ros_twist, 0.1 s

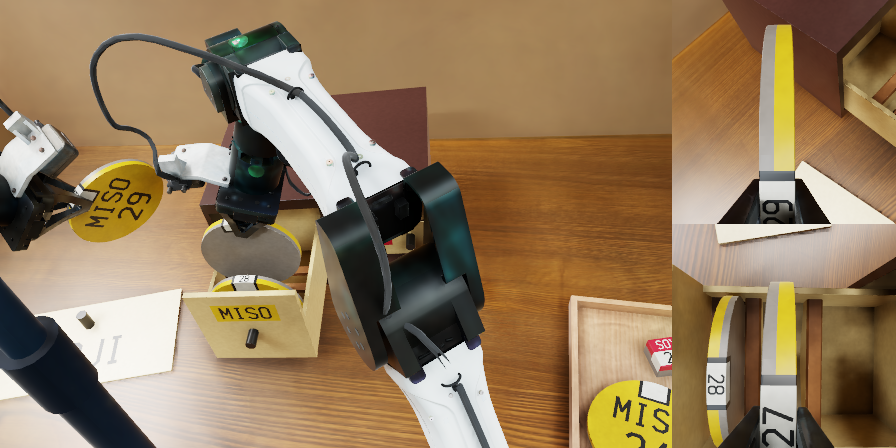R 332 80 217, 1 40 -91, 99 10 5, 12. L 316 278 270, 67 -32 -67, -60 -76 -25, 12. Camera -116 -201 700, 66 24 -71, 18 -97 -16

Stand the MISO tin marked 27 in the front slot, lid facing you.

right_twist: {linear: {x: -0.005, y: 0.002, z: -0.035}, angular: {x: 0.00, y: 0.00, z: 0.00}}
right_gripper: {position: 0.000}
left_twist: {linear: {x: 0.000, y: 0.000, z: 0.000}, angular: {x: 0.00, y: 0.00, z: 0.00}}
left_gripper: {position: 0.000}
